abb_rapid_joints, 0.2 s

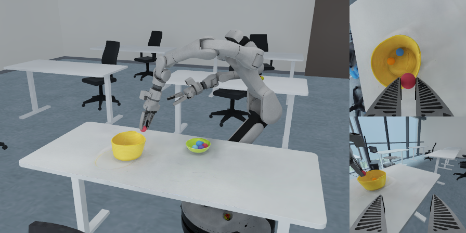R joints -128 4 7 -163 4 -17 6, 339 -261 217, 93 -1 -37, -2 -100 -1, 119. L joints -62 11 126 -80 -109 54 6, 609 26 170, 33 -4 -94, -82 -51 -26, 36. Camera 1019 1689 859, -32 -88 -34, -94 34 0
T_ROB_R: MoveAbsJ [-127.6,4.5,7.2,-162.7,4.5,-16.6,5.6], vmax, fine, tool0;
T_ROB_R: g_MoveTo 119.1;
T_ROB_L: MoveAbsJ [-62.0,10.5,125.7,-79.6,-109.4,53.9,6.5], vmax, fine, tool0;
T_ROB_L: g_MoveTo 36.2;

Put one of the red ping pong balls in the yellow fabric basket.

T_ROB_L: MoveAbsJ [-58.5,9.3,126.5,-73.6,-104.9,50.2,2.5], vmax, fine, tool0;
T_ROB_L: g_MoveTo 33.7;
